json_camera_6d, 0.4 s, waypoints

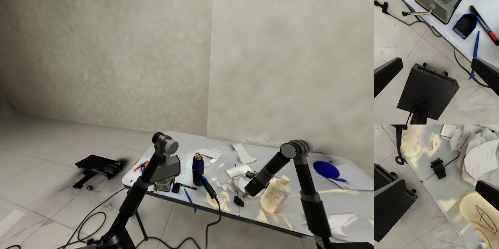R 294 309 599, -15 77 62, 78 -30 55, 82. L -110 304 632, -1 86 52, 92 -20 35, 82. Base. Camera 696, -3 -90 -44
{"right": {"position": [0.294, 0.309, 0.599], "rotation": [-0.610, -0.566, 0.554, 0.779, -0.300, 0.551], "gripper": 0.082}, "left": {"position": [-0.110, 0.304, 0.632], "rotation": [-0.398, -0.477, 0.784, 0.917, -0.197, 0.346], "gripper": 0.082}, "base": [0.000, 0.000, 0.000]}

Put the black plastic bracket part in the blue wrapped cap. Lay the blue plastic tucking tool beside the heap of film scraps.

{"right": {"position": [0.294, 0.309, 0.600], "rotation": [-0.610, -0.568, 0.553, 0.779, -0.302, 0.549], "gripper": 0.082}, "left": {"position": [-0.109, 0.305, 0.632], "rotation": [-0.397, -0.475, 0.785, 0.918, -0.197, 0.345], "gripper": 0.082}, "base": [0.019, -0.001, 0.000]}
